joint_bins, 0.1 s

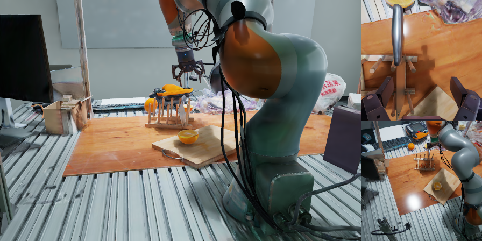R joints 8 53 2 -45 -14 82 24, 718 33 174, 3 -20 -98, -20 -96 19, 87. Camera -584 314 407, 94 -17 -29, -18 -98 0

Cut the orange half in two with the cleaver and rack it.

132 139 126 142 124 131 136 255
